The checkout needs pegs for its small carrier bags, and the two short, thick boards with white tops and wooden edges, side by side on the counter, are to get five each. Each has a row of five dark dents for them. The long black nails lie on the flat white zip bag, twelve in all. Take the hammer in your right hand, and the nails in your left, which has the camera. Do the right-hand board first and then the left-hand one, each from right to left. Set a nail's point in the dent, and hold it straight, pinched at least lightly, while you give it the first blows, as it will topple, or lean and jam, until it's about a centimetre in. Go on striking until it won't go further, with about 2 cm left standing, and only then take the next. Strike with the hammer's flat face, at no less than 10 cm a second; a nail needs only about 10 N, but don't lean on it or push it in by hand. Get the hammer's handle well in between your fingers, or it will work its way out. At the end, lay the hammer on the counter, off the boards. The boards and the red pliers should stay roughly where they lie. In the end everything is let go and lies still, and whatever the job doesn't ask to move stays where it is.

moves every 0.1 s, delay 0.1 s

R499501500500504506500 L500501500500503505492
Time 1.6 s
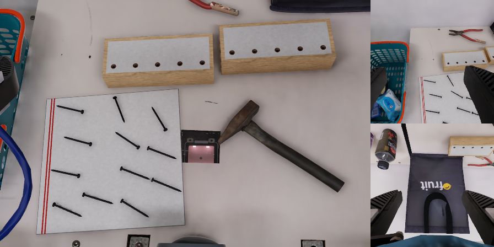C568 R570598299501566575400502500096 L429596305507561579600498493096

R499501500501508511500 L500502501500507509492
R493507502500515522491 L500509504498513517488
R487511504499519531491 L501516508496518523491
R480518507496520536490 L502526512493521526487
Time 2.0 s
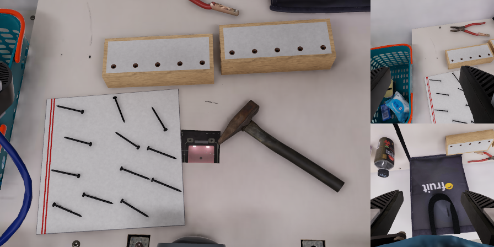C568 R569600299500567575401487511091 L429597305506562578598510484083

R474523509493519538495 L502533517490521527491
R467530510488517537493 L502539520487521527488
R464535512484516536495 L502541521486520526492
R462540513480515532492 L502543521484520524488
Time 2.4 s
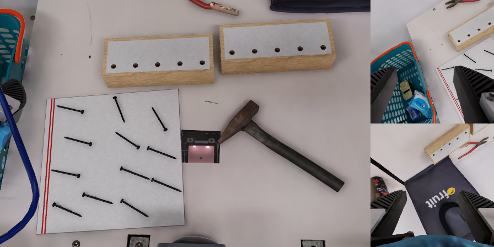C568 R560608301487571569419452534081 L430608310503572569585535459068

R460542513477515530494 L502544521484520523491
R460543513474516527493 L502545521483521522487
R460544512472517525495 L502546521482521521491
R461544512471519522493 L502546520482521520488
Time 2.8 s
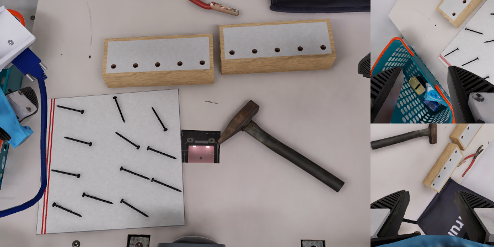C568 R548623305473581552446442561072 L430622316496584554562544435052

R462545511470520519495 L502547519481521520492
R464545510469523516492 L502546518481522519488
R465545510469524514494 L502546517481523518491
R468544509470527512492 L502545516481524517487
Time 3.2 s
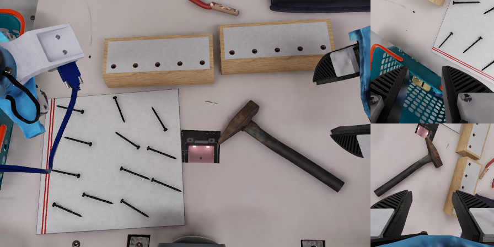C568 R536639309464589528474462589062 L430639322487593535534537414037

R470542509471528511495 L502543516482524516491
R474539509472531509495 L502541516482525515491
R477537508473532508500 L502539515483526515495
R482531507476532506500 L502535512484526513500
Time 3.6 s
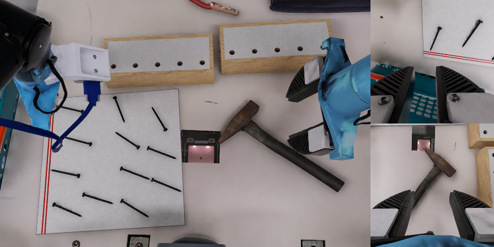C568 R527654311460591509508494599055 L431654326476595518504520402024

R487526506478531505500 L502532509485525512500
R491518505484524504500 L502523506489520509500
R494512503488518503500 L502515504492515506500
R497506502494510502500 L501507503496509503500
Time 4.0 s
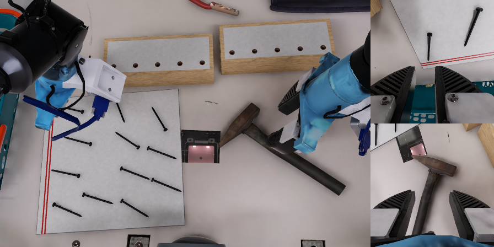C568 R523663312458591501538517591054 L431664328468594510478503402023

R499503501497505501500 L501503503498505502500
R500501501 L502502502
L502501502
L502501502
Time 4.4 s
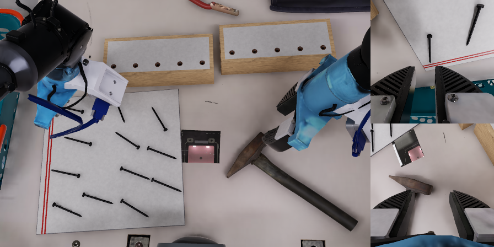C568 R523664313457590501542519589054 L431665329467594511473502404023

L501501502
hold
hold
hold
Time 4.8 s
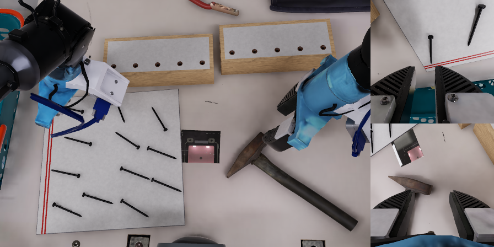C568 R523664313457590501543520588054 L431665329467594511472501404023

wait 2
R500497500506497498500 L506493497503498497500
R501495501512493496500 L512486495507497494500
R505488503524486492500 L533480487510501491506
R508483504533481489500 L550477480511505488506
R514477507540479487500 L564481474509510487507
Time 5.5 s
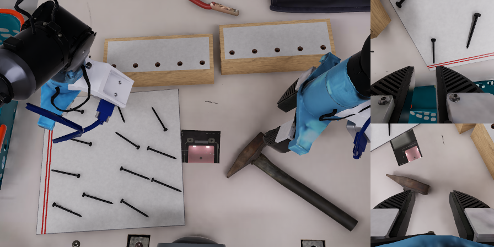C568 R523662313460591511538505592054 L437660327471594518470509405026

R518474510542479486500 L568485472507513487500
R523470513543480486495 L569490471505515489505
R526467515544481486495 L568493471504515489500
R529463517545483485500 L568495471502514490505
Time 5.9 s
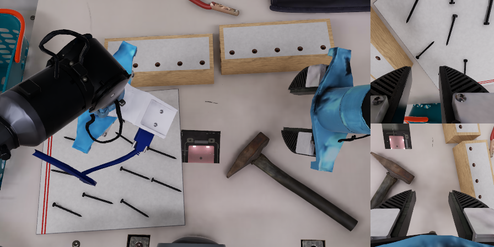C568 R529654316468584543515460590051 L460655319487595528455520413033

R531460519545485483500 L569495470501514490500
R535458521544489481500 L570496471500513490506
R537456522544491479500 L572498472499512491500
R538455521542492476500 L572502472498509491506
